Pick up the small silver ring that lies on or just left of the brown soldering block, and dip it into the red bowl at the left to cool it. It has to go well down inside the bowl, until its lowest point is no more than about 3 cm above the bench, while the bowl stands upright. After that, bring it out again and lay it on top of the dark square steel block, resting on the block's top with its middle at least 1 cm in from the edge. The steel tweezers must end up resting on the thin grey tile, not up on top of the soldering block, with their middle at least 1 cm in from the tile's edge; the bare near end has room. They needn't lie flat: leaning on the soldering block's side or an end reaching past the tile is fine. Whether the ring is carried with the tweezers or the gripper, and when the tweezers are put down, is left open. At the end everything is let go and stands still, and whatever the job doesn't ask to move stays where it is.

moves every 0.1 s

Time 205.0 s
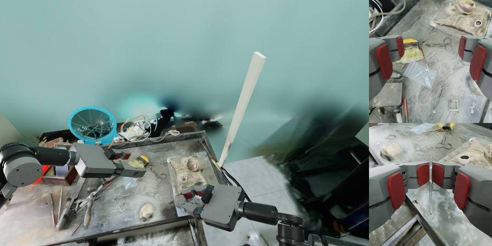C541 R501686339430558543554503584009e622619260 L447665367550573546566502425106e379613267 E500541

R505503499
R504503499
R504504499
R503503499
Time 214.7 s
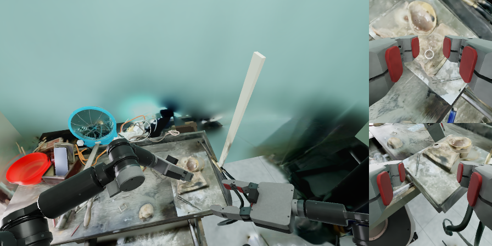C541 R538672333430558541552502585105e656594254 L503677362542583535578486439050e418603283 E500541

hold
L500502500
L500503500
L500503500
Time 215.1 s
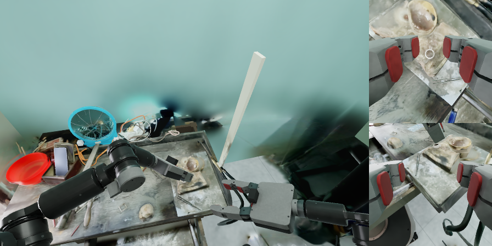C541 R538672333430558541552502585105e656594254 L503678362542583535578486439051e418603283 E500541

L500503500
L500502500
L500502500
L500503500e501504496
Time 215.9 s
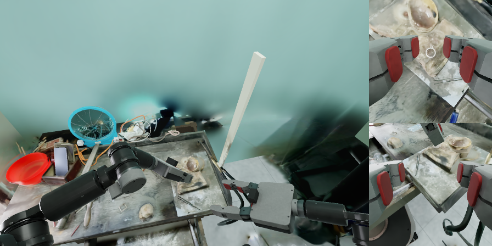C541 R538672333430558541552502585105e656594254 L502680362542584535578487439052e419604282 E500541

hold
hold
hold
hold
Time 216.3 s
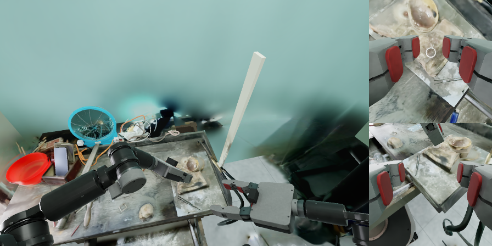C541 R538672333430558541552502585105e656594254 L502680362542584535578487439049e418604282 E500541

hold
hold
L501504499501500499500
L502508499
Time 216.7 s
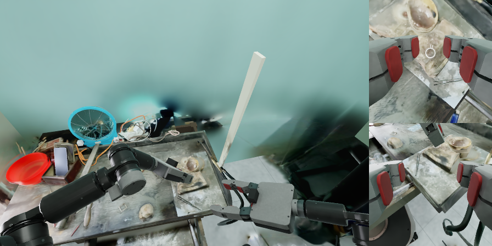C541 R538672333430558541552502585105e656594254 L503681362543583536578487439052e418605281 E500541

L501510499
L501508500
L501506499
L500505499
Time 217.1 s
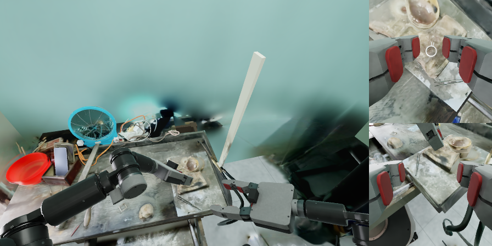C541 R538672333430558541552502585105e656594254 L503684362543583536578487439048e418606280 E500541

L500503500
L500502500
L500501500500500500471
L500500500500500500469
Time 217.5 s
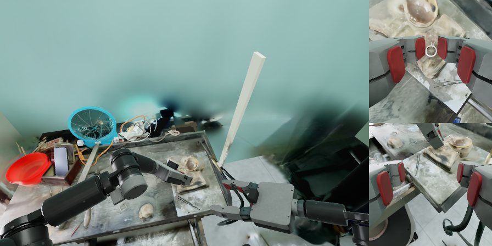C541 R538672333430558541552502585105e656594254 L503685362543583536578486439020e418606280 E500541

L500501500
hold
L501501500
hold
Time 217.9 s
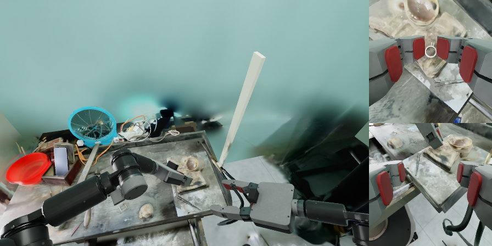C541 R538672333430558541552502585105e656594254 L503685362543583536578487439019e419606280 E500541

L500501501
hold
L500499500
L500497500
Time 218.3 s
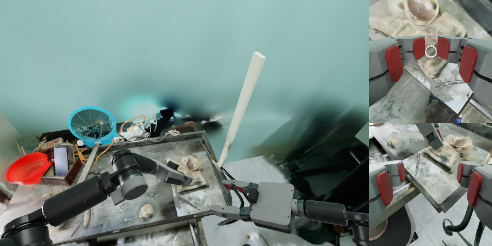C541 R538672333430558541552502585105e656594254 L503686362543583536578487439020e419606280 E500541

L500494500
L501491500
L501489500
L500487500
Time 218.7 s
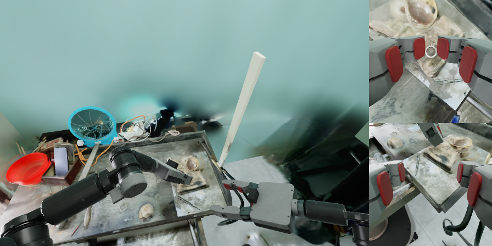C541 R538672333430558541552502585105e656594254 L503682362542583536578487439020e419605281 E500541

L500487501
L501487501
L500487500
L500487500
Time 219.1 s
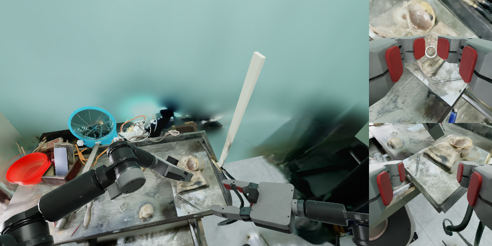C541 R538672333430558541552502585105e656594254 L503676362543583536578487438020e419604282 E500541

L501492500
L501498501
hold
hold
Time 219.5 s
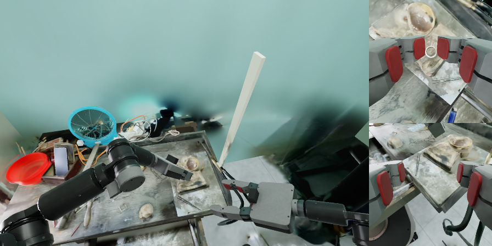C541 R538672333430558541552502585105e656594254 L503675362542583536578487439020e418604282 E500541

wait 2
L493501502499498500500e497501500
L471504510498494501500e490504499
L443507519497490502500e481506498
L416509525496485502500e472509497
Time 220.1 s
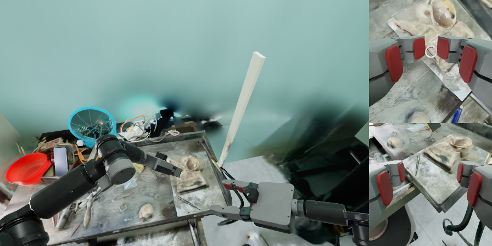C541 R538672333430558541552502585105e656594254 L486677368537585538585486449020e413605282 E500541

L392508527496481503500e466509495
L372504524496477504500e461508493
L356497518497475504500e457506491
L342490508498473505500e455504488
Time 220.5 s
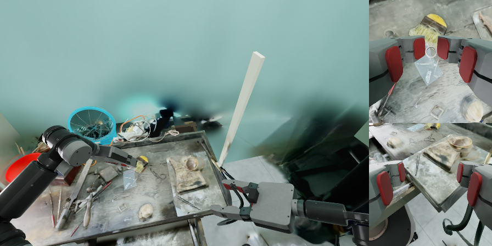C541 R538672333430558541552502585105e656594254 L428677376518589543598489482020e396608278 E500541

L340480496499472505500e456501486
L345470484501473506500e458499485
L352463474503474506500e461497484
L371460466504477506500e466495484
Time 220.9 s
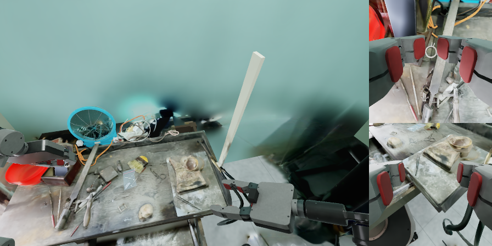C541 R538672333430558541552502585105e656594254 L363664368492588546598498521020e379608272 E500541

L391459462504479505500e471494486
L414463464503483505500e476493489
L439471471503488504500e483494491
L466482482502493502500e490497494
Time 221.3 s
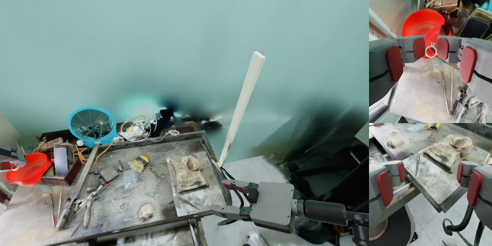C541 R538672333430558541552502585105e656594254 L329650354476585547590502543020e370606268 E500541

L488494494e497498498
L497499500
L500500500
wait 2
L500501502e500500500
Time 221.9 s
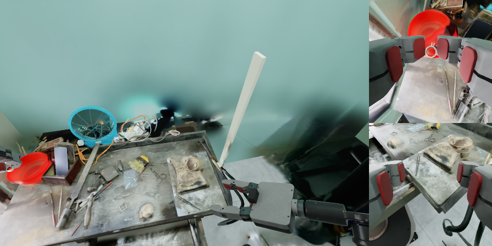C541 R538672333430558541552502585105e656594254 L328649353475585546590503544020e369605267 E500541

L499506508e500499501
L497513515e500498502
L496519521500501499500e500497503
L495525524e500496505
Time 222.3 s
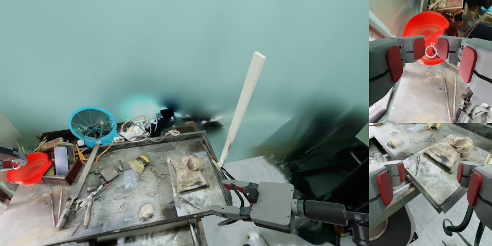C541 R538672333430558541552502585105e656594254 L326656361476585547590502543020e369605268 E500541

L493530525e500496505
L492534524e500495506
L490536522e500494507
L489539517e499494507
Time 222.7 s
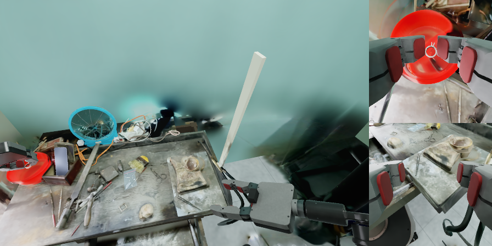C541 R538672333430558541552502585105e656594254 L322671371476585547590502543020e369603270 E500541

L489538513e499493507
L489535508e500494507
L489531504e500494506
L490526501499499500500e499495505
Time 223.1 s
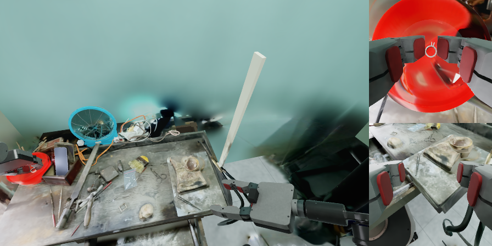C541 R538672333430558541552502585105e656594254 L317685375476585547590502543020e369601272 E500541

L493519500e500496504
L496510500e500498502
L499503500e500500500
hold
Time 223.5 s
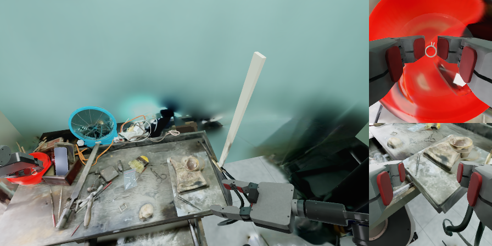C541 R538672333430558541552502585105e656594254 L316689374476585546590502544020e369600273 E500541

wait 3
L501498501e501501500
L503492501e501501499
L507484500e501503498
L509476498e501504497
L511470496e501503497
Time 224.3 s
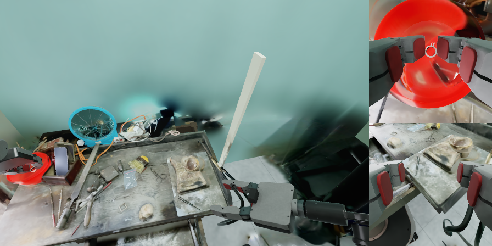C541 R538672333430558541552502585105e656594254 L319681374476585546590502544020e369601272 E500541

L512465493500501499500e500503497
L511463489e500503497
L510461485e501504495
L509461480e501505495
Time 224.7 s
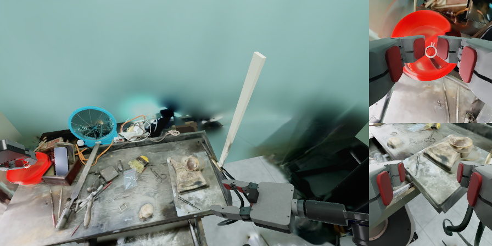C541 R538672333430558541552502585105e656594254 L324665368477586546590501543020e369603271 E500541

L508465476e501505495
L507468476501500501500e501505495
L506473476e501505495
L504479478500499501500e501503497
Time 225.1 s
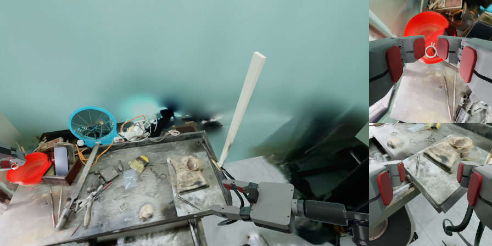C541 R538672333430558541552502585105e656594254 L327652357476585546590502543020e369604269 E500541

L503484483e501502498
L502491490e501502498
L501497497e500501499
hold
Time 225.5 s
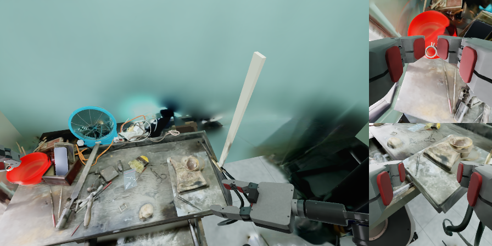C541 R538672333430558541552502585105e656594254 L327648353475585546590503544020e370605269 E500541

hold
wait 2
L510507504499501499500e504502502
L537524516497504496500e515503509
L572540528493508494500e529504517
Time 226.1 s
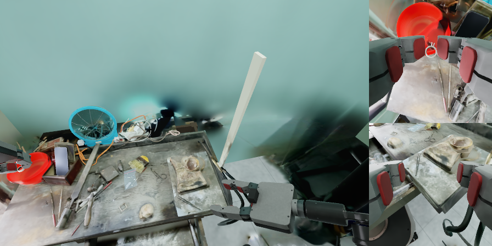C541 R538672333430558541552502585105e656594254 L339656357480588543592501540020e375606271 E500541

L601547535491512494500e540501524
L620543537492515496500e548499526
L623530532494516499500e550494524
L616517526496517501500e548491521
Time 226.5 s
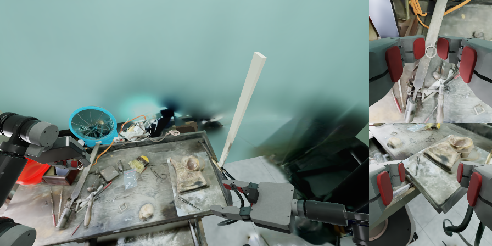C541 R538672333430558541552502585105e656594254 L388672372493593536598500519020e393605281 E500541

L591505519499514501500e540490515
L554500511500508502500e524493508
L521499504500503501500e509497503
L504499501
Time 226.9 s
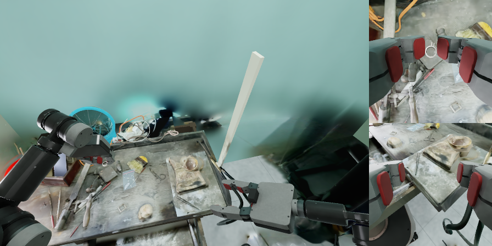C541 R538672333430558541552502585105e656594254 L408673376495593536600502509020e403602285 E500541

hold
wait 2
L499505500
L499510500
L498511499
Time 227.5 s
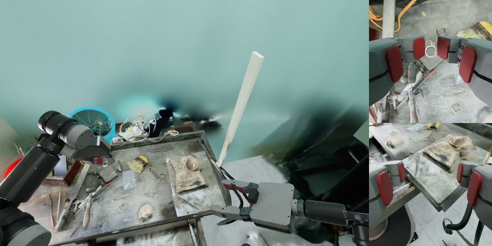C541 R538672333430558541552502585105e656594254 L408675376495593537600502509020e403603284 E500541

L498512498
L498511499500499500500
L498511499
L499507499
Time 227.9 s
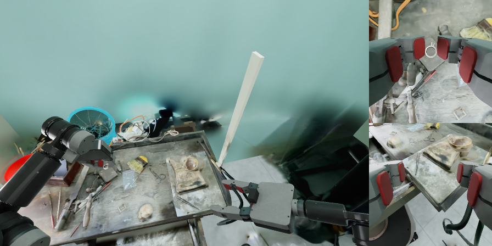C541 R538672333430558541552502585105e656594254 L407679376495593537600502509020e402605283 E500541

L499506499
L498507499
L498508499
L499505499
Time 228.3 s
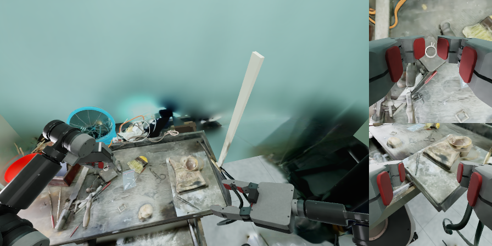C541 R538672333430558541552502585105e656594254 L407682376495593537600502509020e402605282 E500541

L499504499
L500505500
L499505500
L499505499
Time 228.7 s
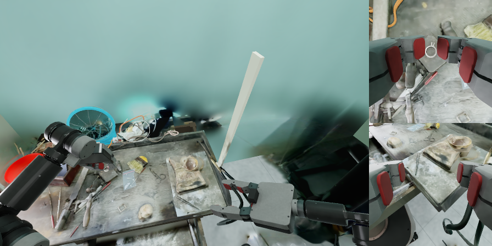C541 R538672333430558541552502585105e656594254 L407684376495593537600502509020e402606281 E500541

L499504499
L500503499
L500503500
L500503500
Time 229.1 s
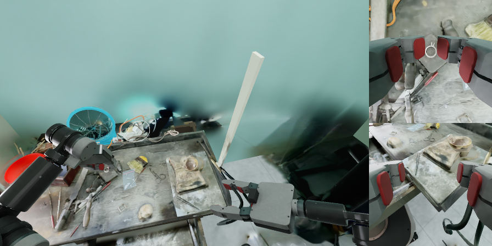C541 R538672333430558541552502585105e656594254 L407685376495593537600502509020e402606281 E500541

L500503499
L499503499
L499503500
L500503500
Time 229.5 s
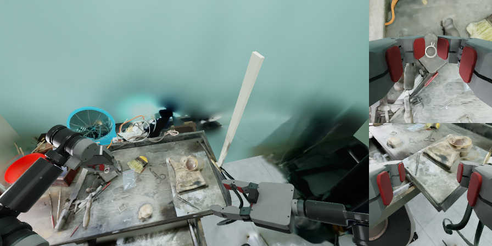C541 R538672333430558541552502585105e656594254 L407687376495593537600502509020e402607281 E500541

L500503499
L500503499
L500503500
L499502500
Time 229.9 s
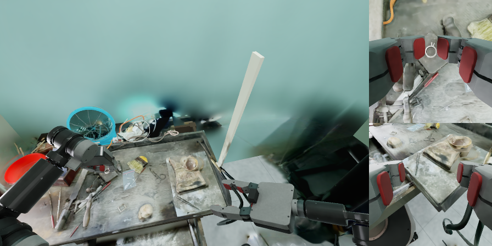C541 R538672333430558541552502585105e656594254 L407688376495593537600502509020e402607281 E500541

L499502499
L500502499
L500502500
hold
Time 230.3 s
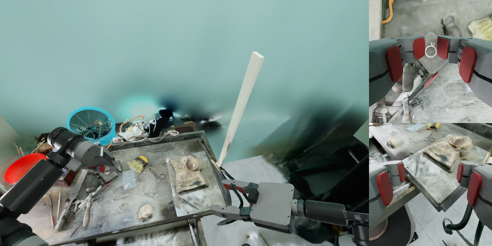C541 R538672333430558541552502585105e656594254 L407689376495593537600502509020e402607280 E500541

hold
hold
hold
L499500499500499501534
L499500499500499501534
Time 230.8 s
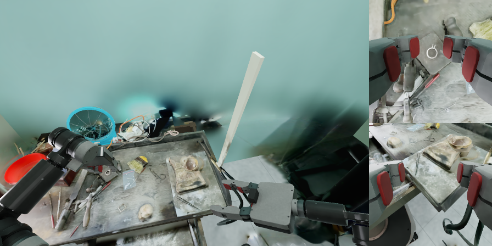C541 R538672333430558541552502585105e656594254 L406688376494593537599503510049e402607280 E500541

L500500500500499500509
hold
L500497500
L500494500
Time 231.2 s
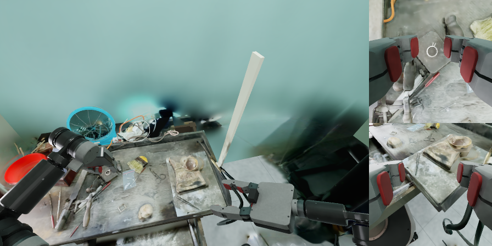C541 R538672333430558541552502585105e656594254 L406688375493593536599503511053e402607280 E500541

L500491499
L500488500
L500488499
L500488496
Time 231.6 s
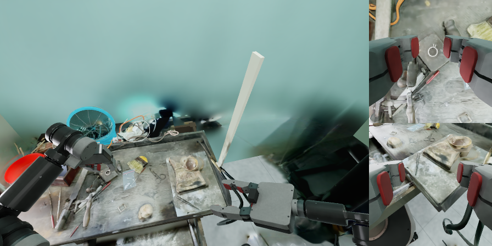C541 R538672333430558541552502585105e656594254 L406683375493593536599503511052e402606281 E500541

L501488495
L501488496
L501488496501500500540
L501488495501500500540
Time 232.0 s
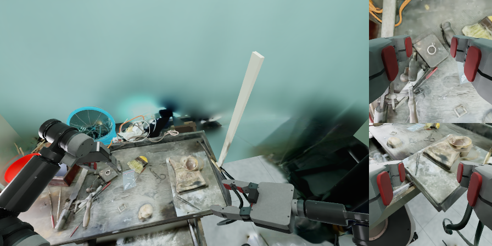C541 R538672333430558541552502585105e656594254 L407678373494593537599502511085e403607281 E500541

L501489495500500500527
L500489496500500500516
L500488496500499500505
L501488496
